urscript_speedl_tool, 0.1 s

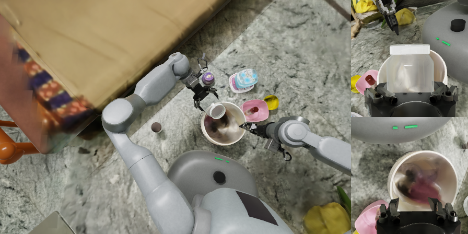R 341 922 54, -20 97 11, -89 -23 40, 62. L 177 941 176, 60 64 -48, -74 21 -64, 90. Camera 1305, -1 99 12, 100 1 0

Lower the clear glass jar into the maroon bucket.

speedl(in_tool([0.040, 0.091, -0.132, -0.13, -0.15, 0.06]), a=5) # right
rq_move(51) # right
speedl(in_tool([0.087, 0.022, 0.127, 0.18, 0.35, -0.25]), a=5) # left
rq_move(126) # left
